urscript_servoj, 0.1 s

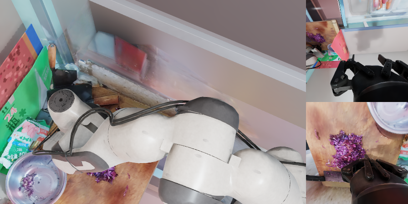R joints 24 30 -21 -118 18 144 77, 587 -218 34, -1 0 -100, 100 4 -1, 1. L joints 3 -64 7 -161 4 127 6, 350 306 399, 50 2 -87, 2 100 3, 88. Camera 204 31 1250, 19 -37 -91, -89 -46 0
servoj([0.4226, 0.5282, -0.3619, -2.0559, 0.3085, 2.5077, 1.3499]) # right
rq_move(253) # right
servoj([0.0484, -1.1158, 0.1210, -2.8110, 0.0695, 2.2230, 0.1067]) # left
rq_move(0) # left

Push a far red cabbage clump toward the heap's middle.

servoj([0.4092, 0.5755, -0.3465, -2.0192, 0.3203, 2.5297, 1.3357]) # right
rq_move(254) # right
